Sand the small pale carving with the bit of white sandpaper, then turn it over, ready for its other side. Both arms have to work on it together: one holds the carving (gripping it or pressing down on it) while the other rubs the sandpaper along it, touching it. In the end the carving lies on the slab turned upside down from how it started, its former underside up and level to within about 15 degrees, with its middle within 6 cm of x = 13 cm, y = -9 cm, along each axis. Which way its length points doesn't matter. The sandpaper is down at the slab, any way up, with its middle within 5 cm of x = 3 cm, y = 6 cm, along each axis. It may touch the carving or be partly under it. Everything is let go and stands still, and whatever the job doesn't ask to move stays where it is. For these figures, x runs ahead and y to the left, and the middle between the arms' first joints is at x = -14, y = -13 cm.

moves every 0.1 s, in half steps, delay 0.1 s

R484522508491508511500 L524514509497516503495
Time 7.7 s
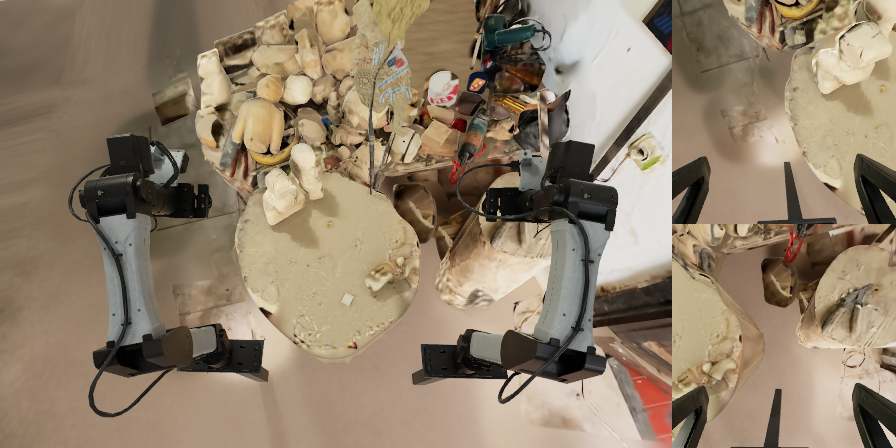C562 R595672350499588548600501499098 L421671351502588548600500497098

R468544513484516522500 L547526516492530507495
R456562513474524530500 L566538516489544510491
R448568509470530531500 L568542515489548512493
R446564501468534530500 L567542505491548516490
R445562493467538528500 L568540501492548515494
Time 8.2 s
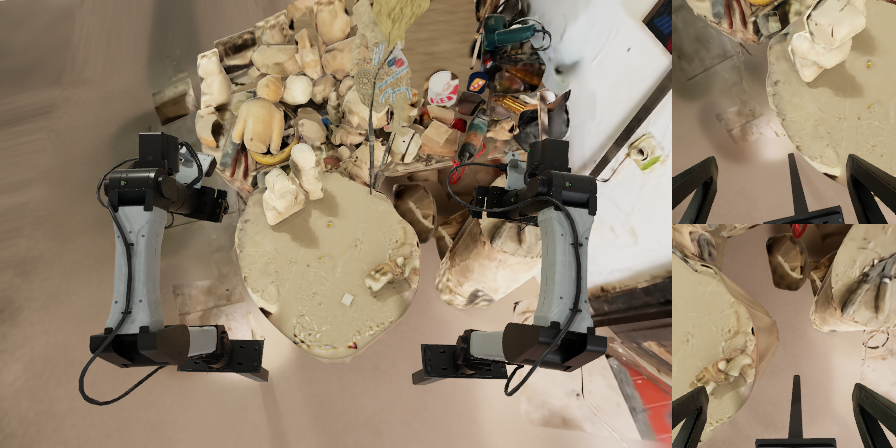C562 R588683352493593535598513486098 L433677352509591539596503472085

R446562489464540525500 L568540496494548515491
R444566485461540523500 L568542494494548515494
R443568481459542522500 L568542490494548515490
R441570475459542522500 L570542487494550515493
R439568476459542522500 L569544485494550515491
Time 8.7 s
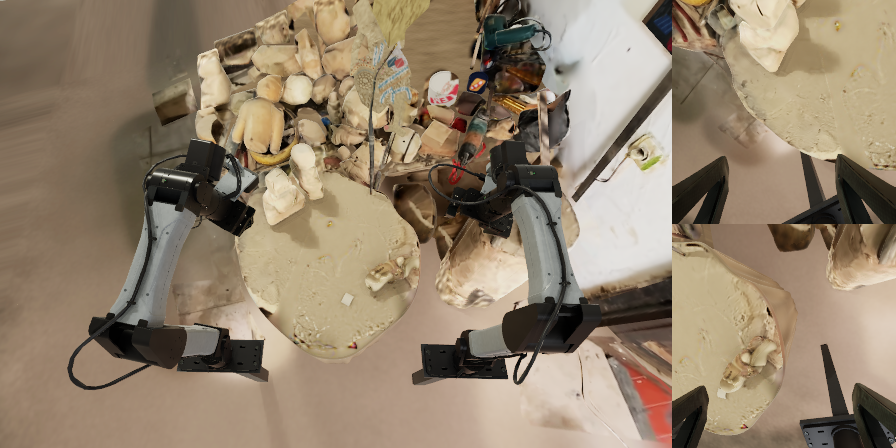C562 R579694350487597518591519464098 L446685349513594531583507444071

R437566477459542522500 L568546483494550515494
R455544486472532516500 L544532492497534511500
R455544486472530516500 L545534489497534511493
R453546484470532518500 L550536485497536511494
R459538484473524515500 L542532488497530509500
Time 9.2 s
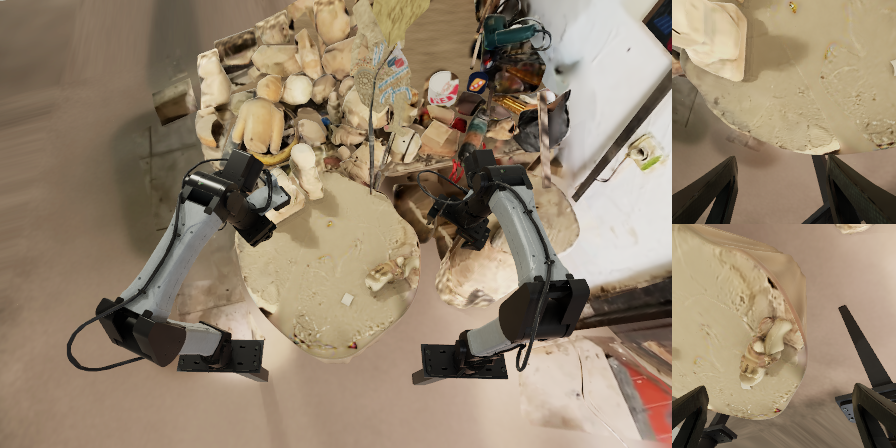C562 R569705347479598502580518443098 L458692346513596523564510423060

R456542481472526516500 L549536483494534508494
R452542482470528518500 L553540482495536510494
R458536480473524515500 L544534485496530508500
R456540481470526516500 L551538481496534508493
R452538482468528517500 L552540480496536508493
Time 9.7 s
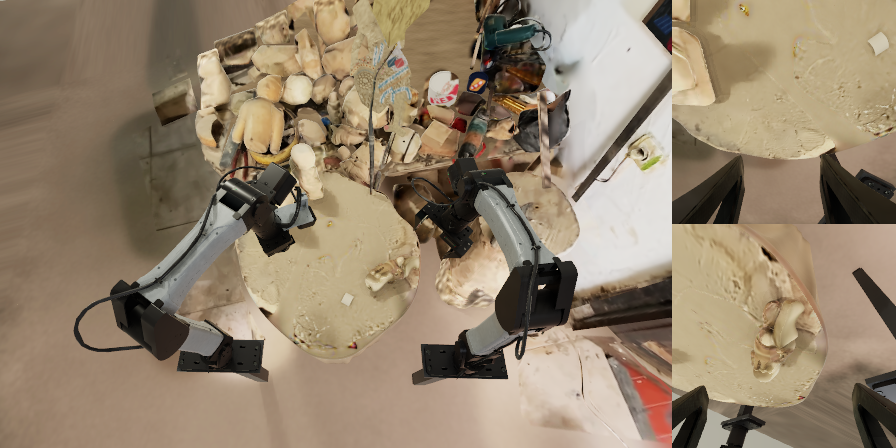C562 R561714345470595492569516429098 L469699342512598516544509411051

R460532482472524516500 L543534483496530508500
R458536480469524515500 L551540477494534508500
R455536479465528516500 L553542476495536510500
R461530479469522515500 L544536479496530508500
R458542476468524513500 L548540473496536508500
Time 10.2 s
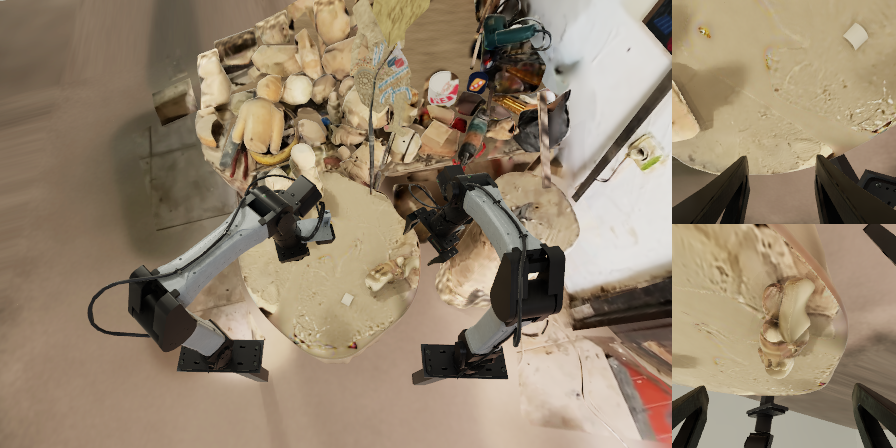C562 R553722344459589482555508417098 L481706336510599510520508402046

R458548474468524513500 L550542473497538509500
R463542477472520511500 L541536478496532508500
R473526484480514509500 L547542471497536509500
R484506491489508506500 L551542470496538508500
R490498489491504503500 L540534476496532508500
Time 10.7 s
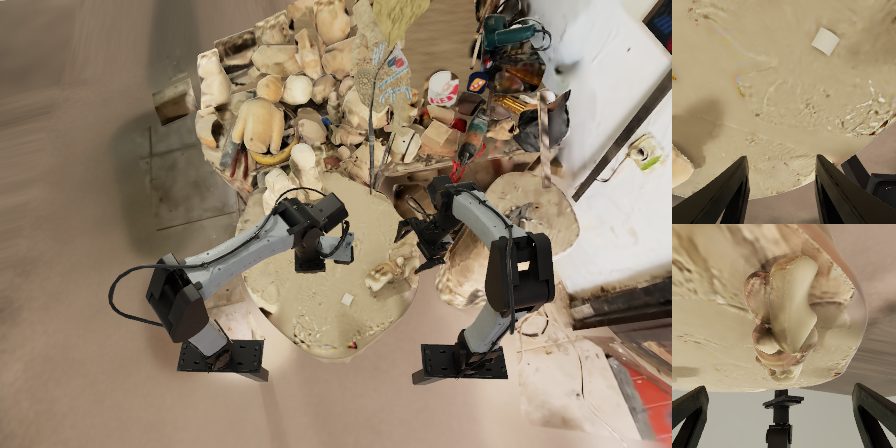C562 R549728342453585478545502411098 L490713332507600506498506400046

R493498485491502503500 L547540470496536508500
R494498483490502501500 L551540470496538508500
R494498483490500501500 L543530477497532505500
R496500482490500501500 L547532476499534504500
R499500484492500501500 L544526479499532503500
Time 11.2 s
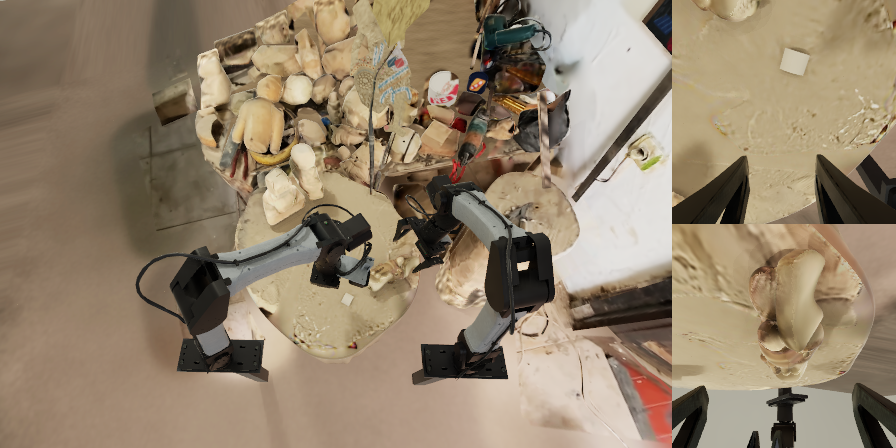C562 R547728342452585477545501411098 L499722325502600502475502403046

R502500487492500501500 L546526478499532503500
R501502491 L533518485499524503500
R503502495 L523518488501520502500
L518516492501518502500
L518520492501516502500
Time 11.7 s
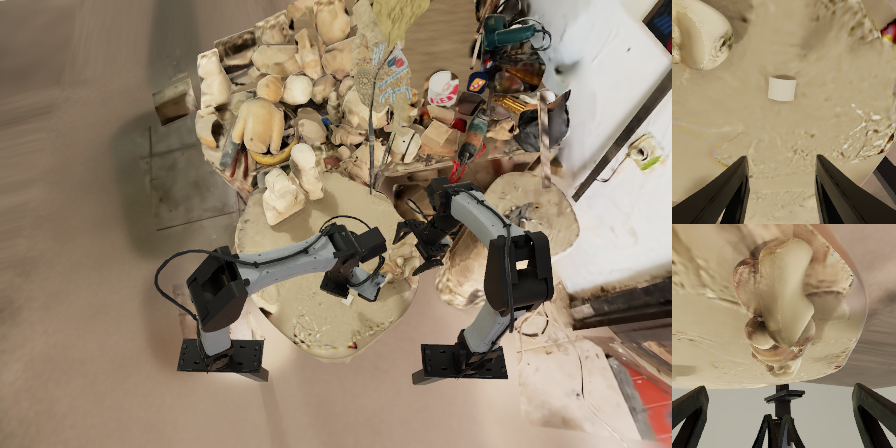C562 R547728340452583474545498410098 L505726322501600502462502407046

L516522490499516504500
L514520491499512503500
L512516492499512503500
L512516492499510503500
L510518492499512504500
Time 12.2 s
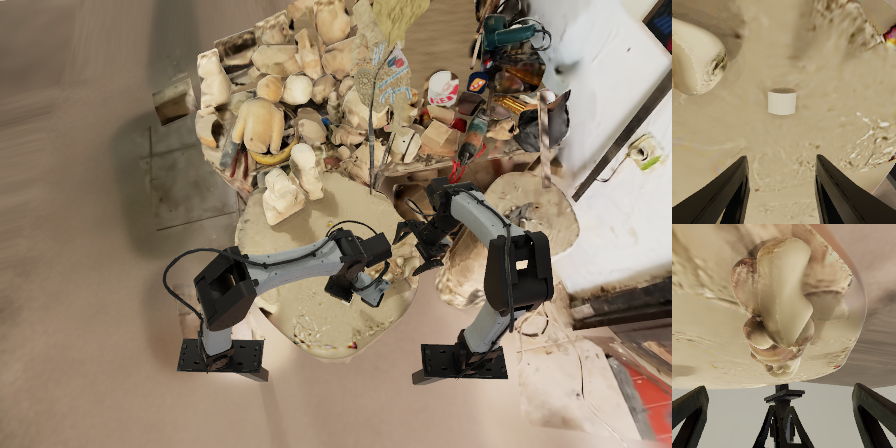C562 R547728340452583474545498411098 L508729321501600502455502411046

L508516493499510504500
L505510496499506503500
L501504497
hold
hold
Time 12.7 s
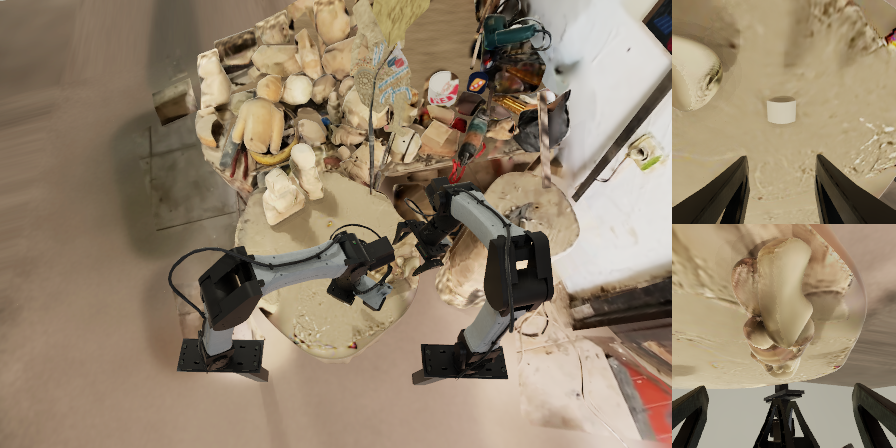C562 R547728340452583474545498411098 L509731320500600502452502412046

L499502496
L499502496
hold
hold
hold
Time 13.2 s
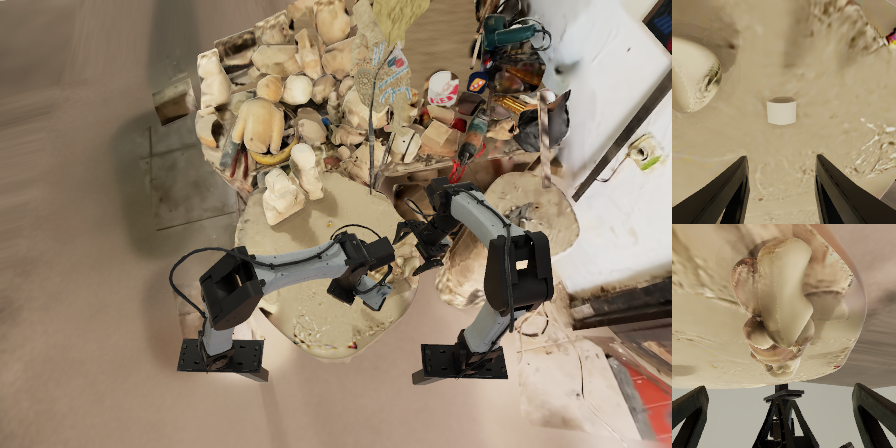C562 R547728340452583474545498411098 L509732320500600502452502412046

hold
hold
hold
hold
hold
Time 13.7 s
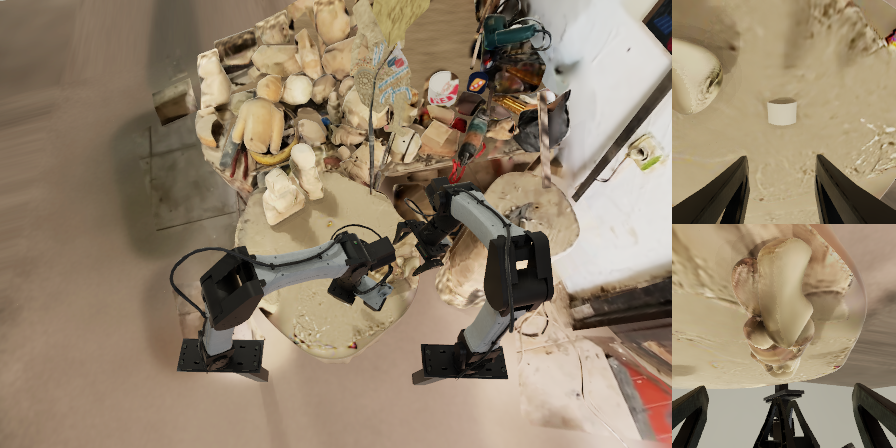C562 R547728340452583474545498411098 L510731320500600502452502412046

hold
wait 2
R497522499506504498500 L506530498
R495542497509506497500 L512554498
R495548497511506496500 L514566497
R491544503514506497500 L510566499
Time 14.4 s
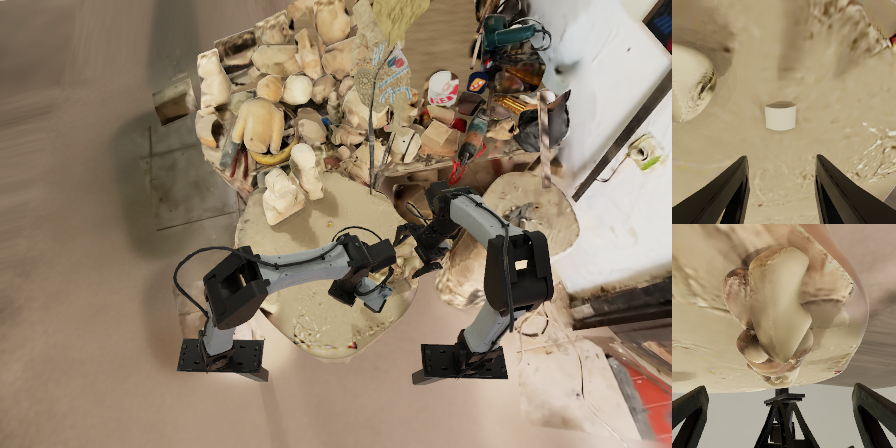C562 R547734337452584473544497410098 L510737320498600501451500413046

R489538512514504497500 L509554501
R489536512512504498500 L507544502
R491528511510502499500 L505534503
R494528506508502497500 L504530501
R494526502 L503528501
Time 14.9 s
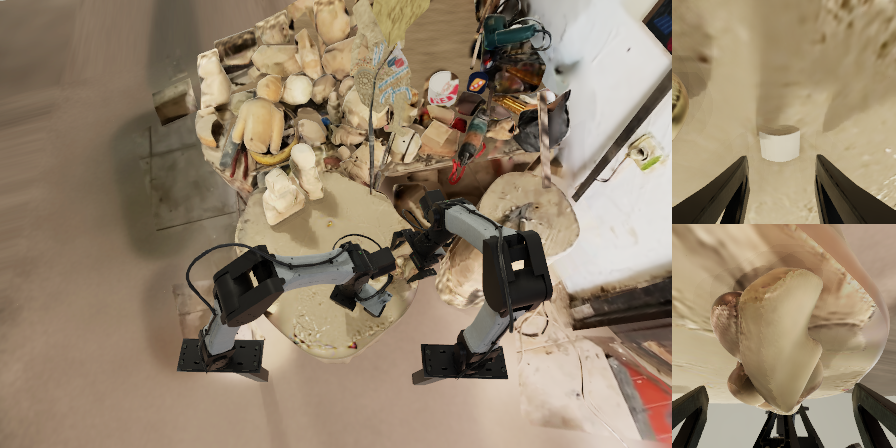C562 R545739339451585479543502410098 L511744320499600501451500413046

R496528499 L500526500
R496528499 L499526498
R497528499 L499526498
R497526497 L497528499
R499522496 L497526499
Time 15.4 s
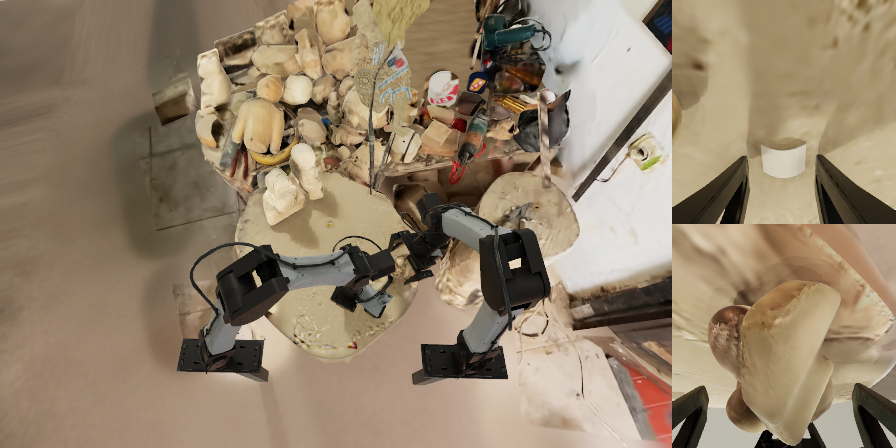C562 R544743339451585480543503410098 L511748320499600501451501413046

R499516498 L497520499
R501514497 L497512499
R501512497 L497510499
R503512495 L497510499
R503512495 L497510499
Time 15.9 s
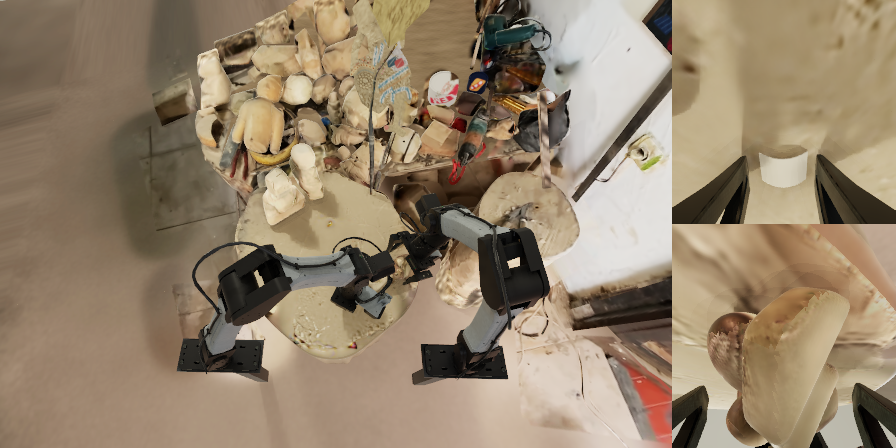C562 R544744339451585481543504410098 L511749320499600501451501413046

R503510495 L497510499
R501506497 L497510499
L497510499
L497510499
L497510499
